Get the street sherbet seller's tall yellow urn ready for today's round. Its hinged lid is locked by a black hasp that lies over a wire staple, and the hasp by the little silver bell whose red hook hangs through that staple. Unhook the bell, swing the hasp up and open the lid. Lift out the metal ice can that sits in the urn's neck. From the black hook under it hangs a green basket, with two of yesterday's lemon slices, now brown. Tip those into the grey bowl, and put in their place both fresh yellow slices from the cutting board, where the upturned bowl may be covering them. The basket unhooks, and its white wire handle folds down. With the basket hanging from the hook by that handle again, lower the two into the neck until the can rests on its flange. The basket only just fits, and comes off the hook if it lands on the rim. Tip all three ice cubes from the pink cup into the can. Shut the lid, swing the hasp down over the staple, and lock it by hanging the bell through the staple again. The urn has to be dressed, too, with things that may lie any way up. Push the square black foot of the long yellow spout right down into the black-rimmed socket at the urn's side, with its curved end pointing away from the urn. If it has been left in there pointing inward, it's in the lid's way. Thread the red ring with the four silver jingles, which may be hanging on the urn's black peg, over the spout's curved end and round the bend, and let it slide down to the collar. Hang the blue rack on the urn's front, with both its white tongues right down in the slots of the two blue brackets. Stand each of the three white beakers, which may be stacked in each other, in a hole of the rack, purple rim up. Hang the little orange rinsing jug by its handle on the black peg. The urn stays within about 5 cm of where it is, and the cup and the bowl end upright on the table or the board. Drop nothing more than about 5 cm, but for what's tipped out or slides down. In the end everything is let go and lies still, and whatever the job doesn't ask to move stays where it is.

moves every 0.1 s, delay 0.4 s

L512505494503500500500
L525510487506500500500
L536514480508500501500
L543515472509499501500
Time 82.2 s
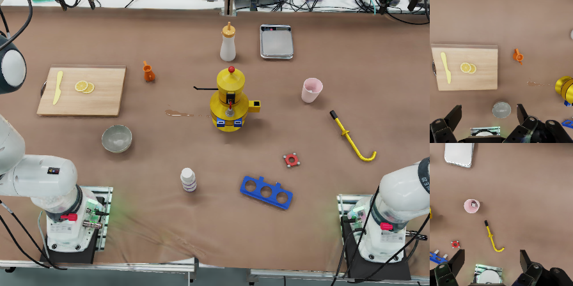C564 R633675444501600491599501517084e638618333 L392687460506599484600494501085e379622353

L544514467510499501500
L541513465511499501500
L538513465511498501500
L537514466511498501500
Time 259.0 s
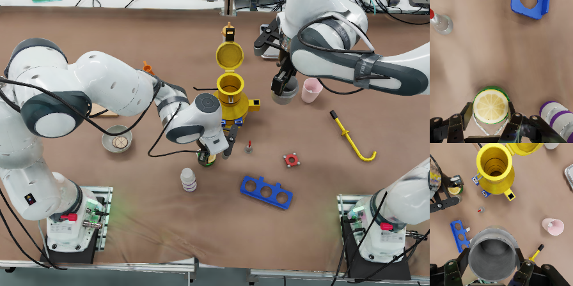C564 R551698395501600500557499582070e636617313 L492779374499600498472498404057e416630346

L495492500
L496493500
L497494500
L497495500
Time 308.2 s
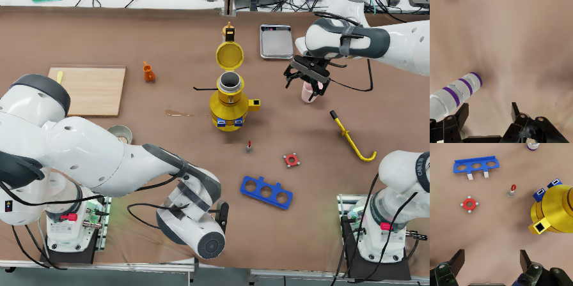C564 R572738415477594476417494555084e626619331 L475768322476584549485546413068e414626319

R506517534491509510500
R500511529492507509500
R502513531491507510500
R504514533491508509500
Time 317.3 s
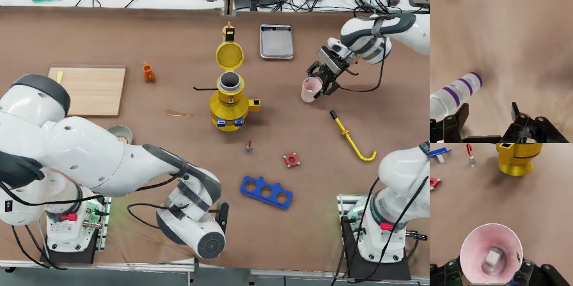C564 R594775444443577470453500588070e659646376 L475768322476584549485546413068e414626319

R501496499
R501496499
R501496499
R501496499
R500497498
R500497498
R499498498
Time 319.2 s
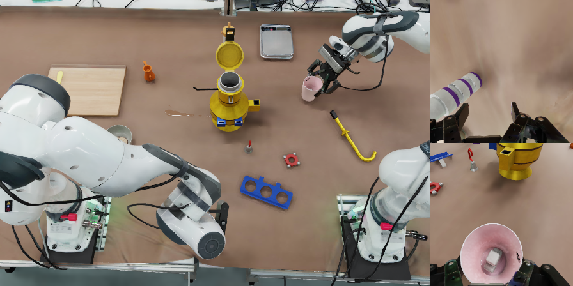C564 R593771444442576470453499588070e658643374 L475768322476584549485546413068e414626319

R459460479512520481490
R460459481512521481490
R460457484513521482490
R459454487513521483490
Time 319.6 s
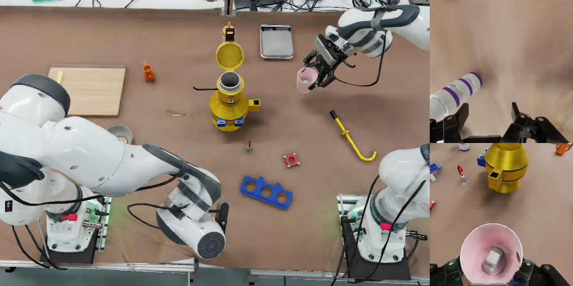C564 R583757442444581480463497593070e650632363 L475768322476584549485546413068e414626319

R457452489513521484490
R456451491514521484490
R455450492514521484490
R453450493515520485490
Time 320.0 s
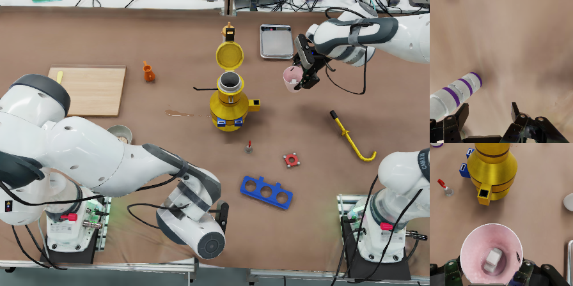C564 R569746436458591498480493598070e634622345 L475768322476584549485546413068e414626319

R451448494515520487490
R448444495514519488490
R448441497514520488490e497501508
R463451505511514492490e502501515
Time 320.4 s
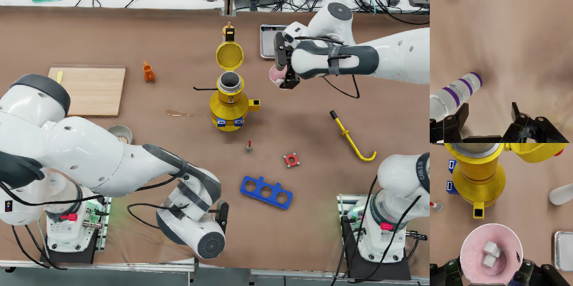C564 R556735430477596515499485599070e624619329 L475768322476584549485546413068e414626319

R474462511507509498490
R482475514503504503490
R486483515501502504490
R486486513500501504490
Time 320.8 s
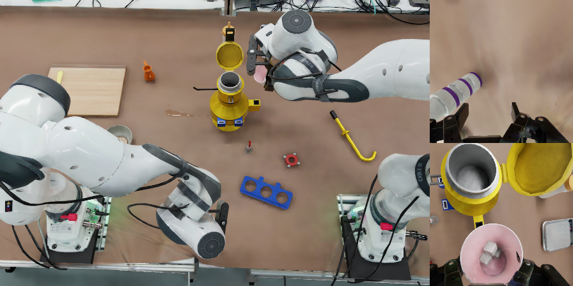C564 R543724425498596529513471595070e619619322 L475768322476584549485546413068e414626319

R485485513500501504490
R485485513500501505490
R484484513500501505490
R484484512501501505490
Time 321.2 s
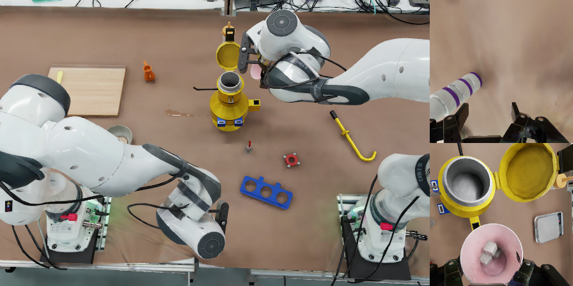C564 R542720425503594533516467593070e619619322 L475768322476584549485546413068e414626319

R484484512501501505490
R484484512501500504490
R484484512501500504490
R484484512501500504490
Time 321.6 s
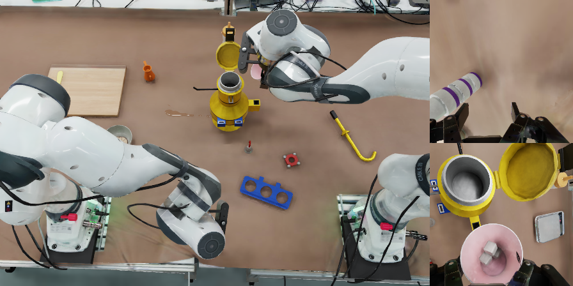C564 R542721425503594533516467593070e619619323 L475768322476584549485546413068e414626319

R484484512501501505490
R484484512500501505490
R485486510500500504490
R487488509500500504490
R488490508500500503490
R489490508500500503490
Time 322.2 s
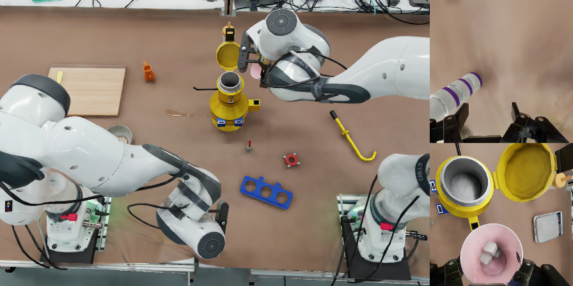C564 R541720425503594534517466593070e619619323 L475768322476584549485546413068e414626319

R489490508500500503490
R488490507500500504490
R488489507500500503490
R488489507500500503490
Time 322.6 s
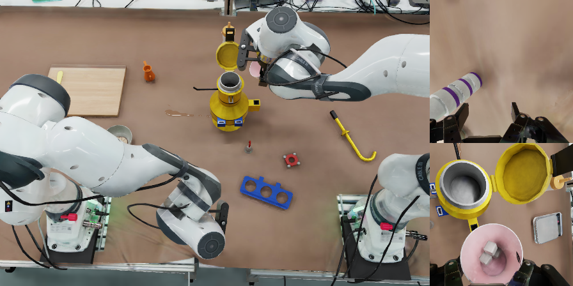C564 R541719426502594533517467593070e620619324 L475768322476584549485546413068e414626319

R489489507500500503490
R488490507500500504490
R488490507500500504490
R488490507500500504490
R488490507500500504490
R488490507500500504490
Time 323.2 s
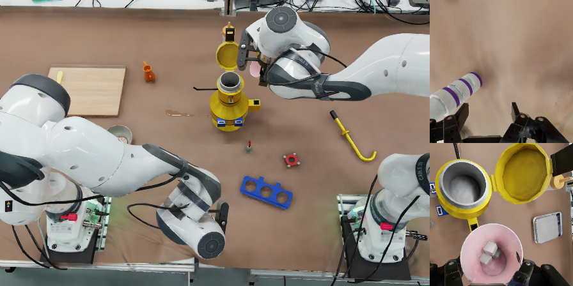C564 R541719426502594533517467593070e620619324 L475768322476584549485546413068e414626319

R490491507500500503490
R492495505
R495498502
R497500499
R498500498
R499499498
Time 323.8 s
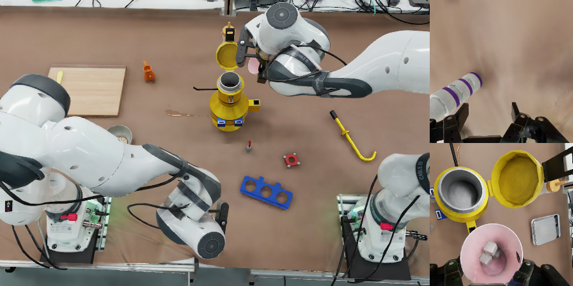C564 R539717428500594534518467593070e621619326 L475768322476584549485546413068e414626319

hold
hold
hold
hold
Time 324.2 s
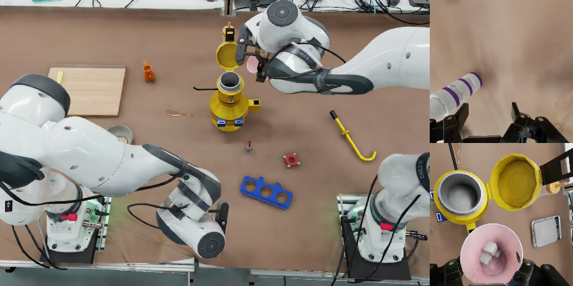C564 R538717428499594533518468593070e622619328 L475768322476584549485546413068e414626319

R499498499503499492490
R497498499505499484490
R491498497505498480490
R482500495503498480490
R479503496501497482490
R481506498501498481490
R483505497501498481490
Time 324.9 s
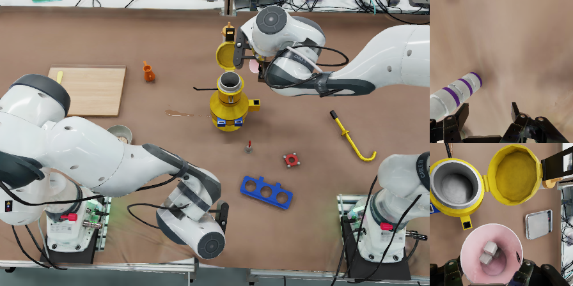C564 R541715429512591540513459590070e622620332 L475768322476584549485546413068e414626319

R485502497501499482490
R485498496502499483490
R486495496502499484490
R486494496502499484490
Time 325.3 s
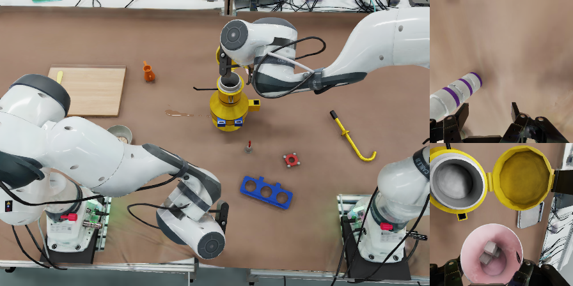C564 R538715428531584544502453588070e621626350 L475768322476584549485546413068e414626319

R486494496502499484490
R487495496501499485490
R488496497500499486490
R489496498499498487490
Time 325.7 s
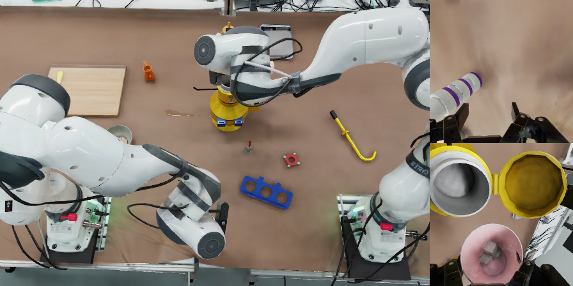C564 R535715427547574547492450586070e611633359 L475768322476584549485546413068e414626319

R490494498499498487490
R490493498499498488490
R490492498499498488490
R490492497499498488490
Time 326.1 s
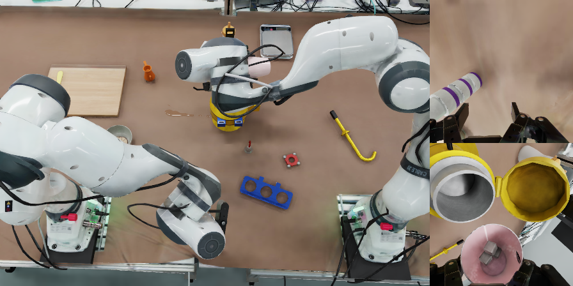C564 R532714426559563550485447584070e601640361 L475768322476584549485546413068e414626319

R491492497498498487490
R491493497498499487490
R491493498498499487490
R490494498498499487490
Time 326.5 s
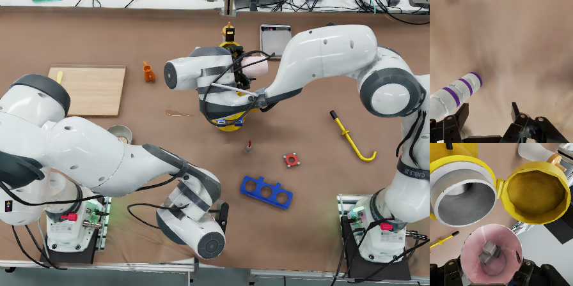C564 R530713426566554552479447582070e593646361 L475768322476584549485546413068e414626319

R490494498498499487490
R491494498498499487490
R491494498498500487490
R492494498498500487490
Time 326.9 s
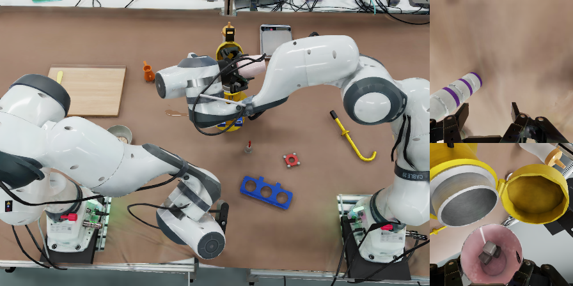C564 R529712426573543554472448580070e585652360 L475768322476584549485546413068e414626319

R492494498498500488490
R492494498498500488490
R492494499498500487490
R492494499497500487490
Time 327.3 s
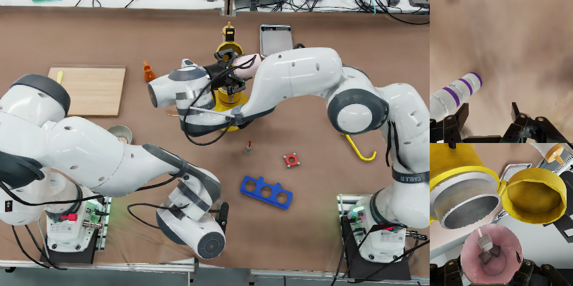C564 R526710425578531555465449579070e579659357 L475768322476584549485546413068e414626319

R492495499497501487490
R494497500496501491490
R497498501496501495490
R499499502495501497490
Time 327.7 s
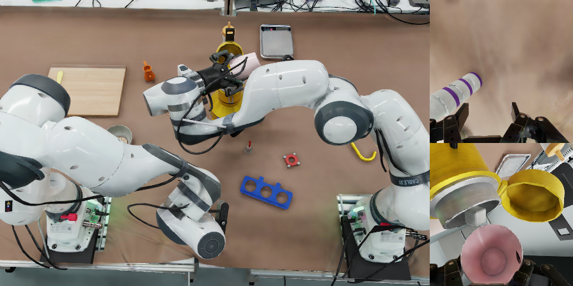C564 R524709425581519556458451577070e573666354 L475768322476584549485546413068e414626319

R500497503494500498490
R500496503494500499490
R500496503494500499490
R500497502494500499490
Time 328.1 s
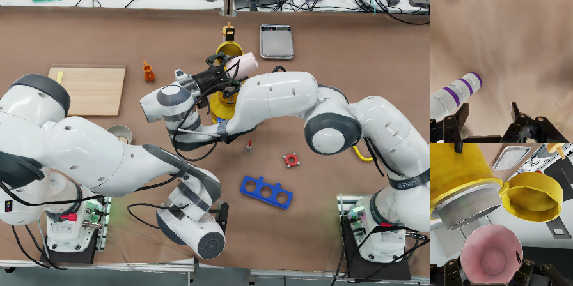C564 R522708424582511556455454576070e569672352 L475768322476584549485546413068e414626319

R500498502494500498490
R500498502494500498490
R500498502494499498490
R500498502495499498490
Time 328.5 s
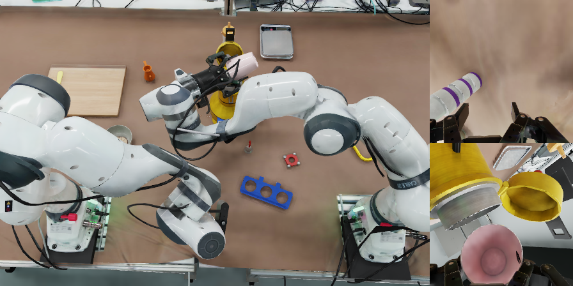C564 R522708424583511555455454577070e569672352 L475768322476584549485546413068e414626319

R500498502495499498490
R500498502495499498490
R500498502495499498490
R500498502495499498490
R500498502495500499490
R500498502496500500490
R500499502
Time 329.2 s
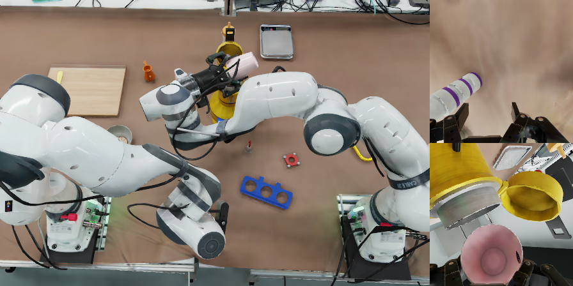C564 R522708424583512555455454577070e569672352 L475768322476584549485546413068e414626319

hold
hold
hold
hold
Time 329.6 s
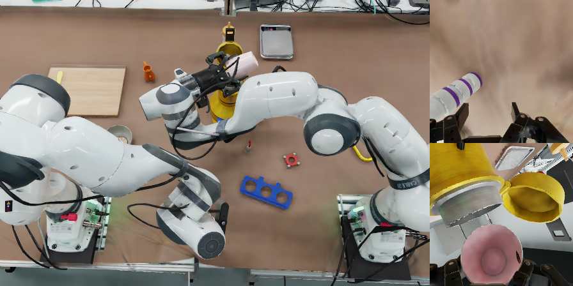C564 R522708424583512555454457578070e569672351 L475768322476584549485546413068e414626319

hold
hold
hold
hold
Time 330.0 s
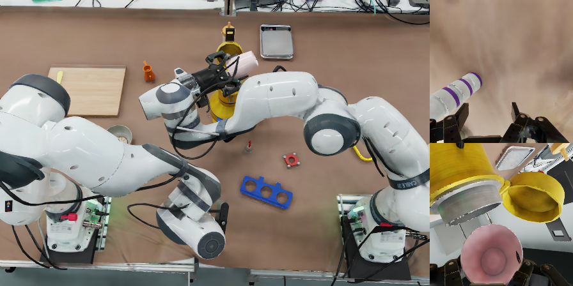C564 R522707424583512555455458578070e569672352 L475768322476584549485546413068e414626319

hold
hold
hold
hold
hold
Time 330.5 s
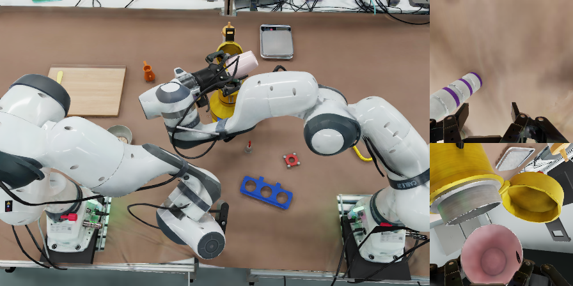C564 R522707424583513555455458579070e569672352 L475768322476584549485546413068e414626319

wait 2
R505502500498500508490
R509503502496500516490
R513502503495500522490
R517498505496499525490
R519496505496499525490
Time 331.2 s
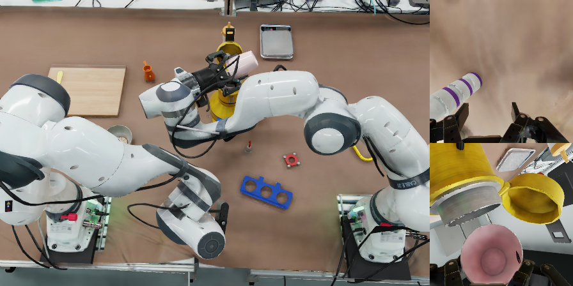C564 R522708425583514554455458579070e570671352 L475768322476584549485546413068e414626319

R521497504497498524490
R523499503498499524490
R524502502498499523490
R525504502498499523490
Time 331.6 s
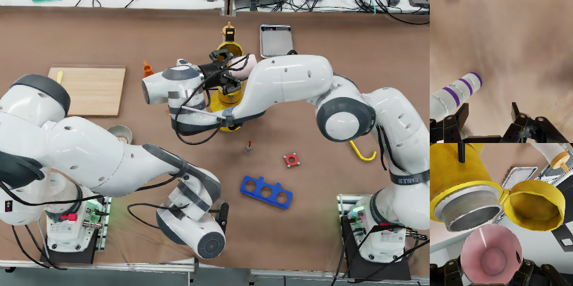C564 R523711425578537551467455583070e576663357 L475768322476584549485546413068e414626319

R525504502497499523490
R526505502497500523490
R527505502497500523490
R530507503497500523490e559452465
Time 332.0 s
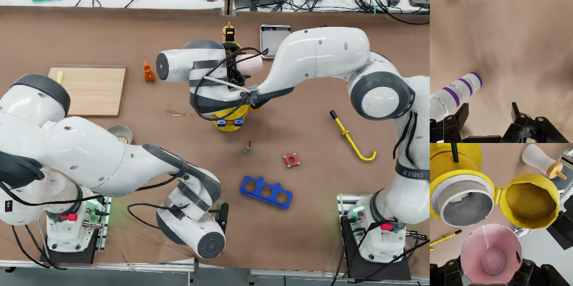C564 R526712427564561548480453586070e592648361 L475768322476584549485546413068e414626319

R532509503497500523490e555453454
R540514506498500521490
R547519509498499518490
R547519509499498513490
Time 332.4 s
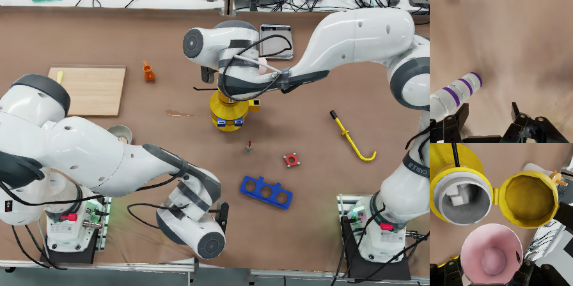C564 R529714428544579543492456589070e609636360 L475768322476584549485546413068e414626319

R549521510499497511490
R547522510499497511490
R544520511499496512490
R545520514500497512490
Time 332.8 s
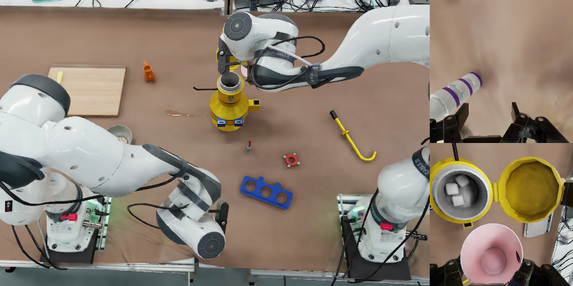C564 R536720429521591537503462592070e622625350 L475768322476584549485546413068e414626319

R545519515500497512490
R543518516500497512490
R542518516499496513490
R540519515498496514490
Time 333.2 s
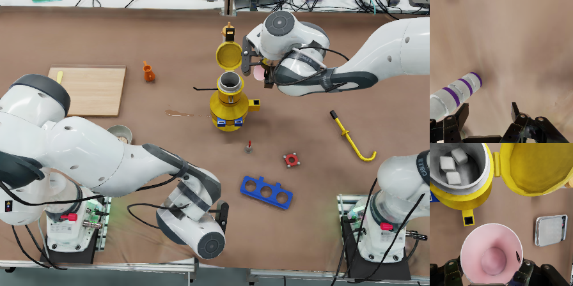C564 R547730431504595531506469595070e626620338 L475768322476584549485546413068e414626319

R537519514498496513490
R535521513498496513490
R531523511497495514490
R526524510496495515490
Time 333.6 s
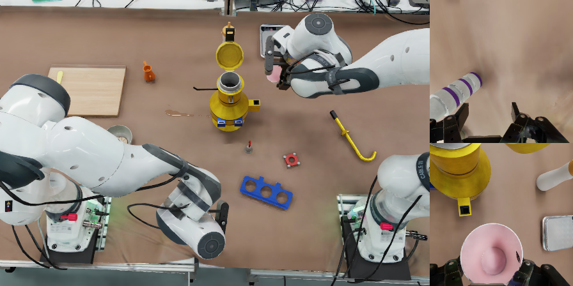C564 R559738434488596526508475596070e625619332 L475768322476584549485546413068e414626319

R525528511495494516490
R524530514494494517490
R523531515493494517490
R524532515492494518490
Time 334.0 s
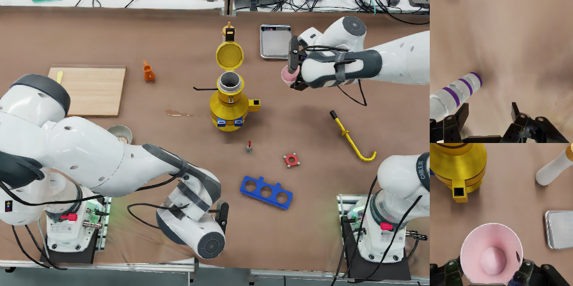C564 R572744437473594522509479597070e628619334 L475768322476584549485546413068e414626319

R522530518492494520490
R519527520492494520490
R515528520493494519490
R510527519494495517490
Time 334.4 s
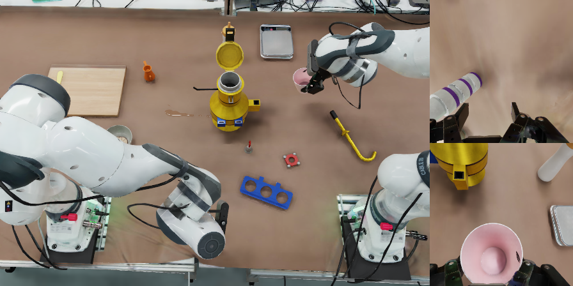C564 R583753439459590517508485599070e633620341 L475768322476584549485546413068e414626319

R505525517496496515490e531527543
R501520514497496512490e523523534
R496517511498496509490
R492514508499497506490
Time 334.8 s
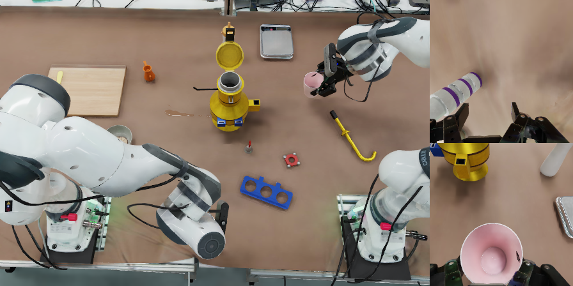C564 R593762441445583509506493600070e643625352 L475768322476584549485546413068e414626319

R490512506500497504490
R490511505500497503490
R491511506500498502490
R492510507
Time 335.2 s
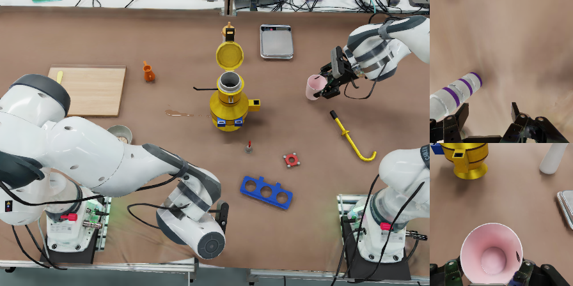C564 R597769444437578506505496600070e651630361 L475768322476584549485546413068e414626319

R493511507
R493512507
R494512507
R494510507
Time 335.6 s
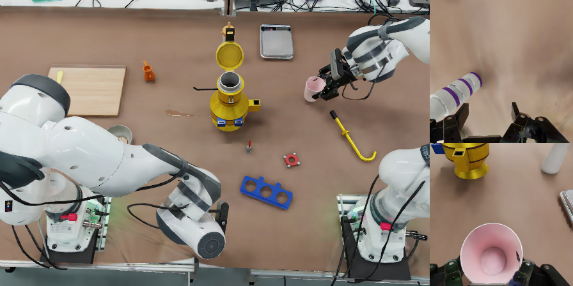C564 R596771443436577505504497600070e652632363 L475768322476584549485546413068e414626319

R494508507
R494506507
R494505507
R494504506
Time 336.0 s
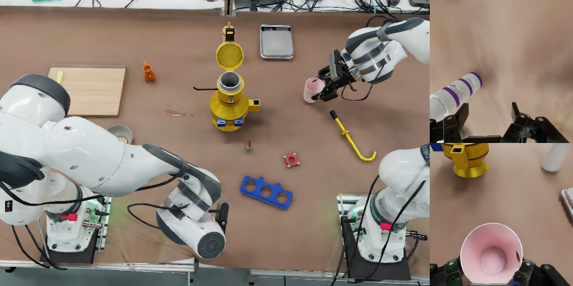C564 R596773443436577505504498600070e653633365 L475768322476584549485546413068e414626319

R496503504
R498502502
hold
hold
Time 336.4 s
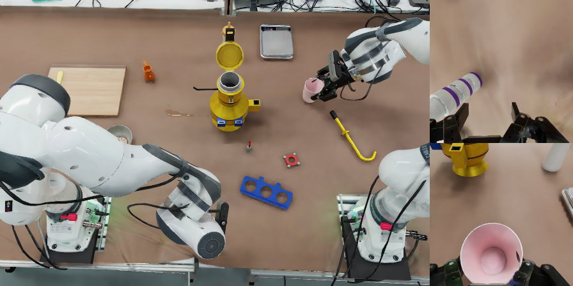C564 R595775444436576505504497600070e653634366 L475768322476584549485546413068e414626319

R501498499
R501498499
R501498498
R501498498
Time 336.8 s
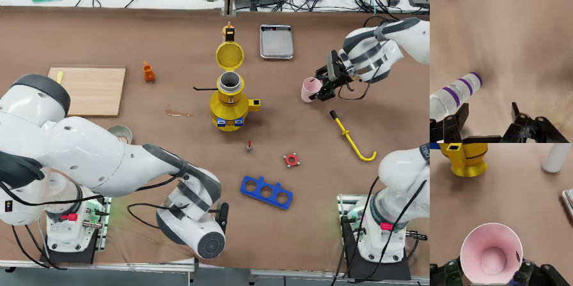C564 R594776445435576504503497600070e653636368 L475768322476584549485546413068e414626319

R501498498
R501498498
R501498498
R501498498
R501498498
R501498498
R501498498
R501498498
R501498498
R501498498
R501498498
R501498498
R501498498500500500515
R501498498500500500515
R501498498500500500515
R501498498500500500512
R501498498
R501498498
